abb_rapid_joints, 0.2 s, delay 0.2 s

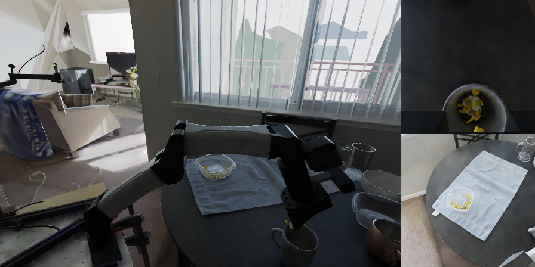R joints -36 142 142 -64 0 0, 435 -321 151, 36 -26 -90, -60 -80 0, 14. Camera 7 -527 587, 50 77 -40, 84 -54 0
MoveAbsJ [-36.4,141.7,142.1,-64.1,0.1,0.1], vmax, fine, tool0;
g_MoveTo 14.0;

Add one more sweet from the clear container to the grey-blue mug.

MoveAbsJ [-36.2,147.6,144.6,-57.9,0.3,0.2], vmax, fine, tool0;
g_MoveTo 10.9;
